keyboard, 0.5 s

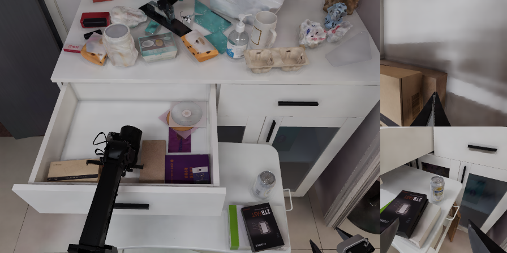R 383 867 240, -37 26 89, 92 0 38, 88. L -259 864 455, -47 84 28, 88 46 11, 0. Camera 1076, 0 81 59, 100 0 0

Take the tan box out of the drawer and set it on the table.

L> a5 r11 s2 e2 j6
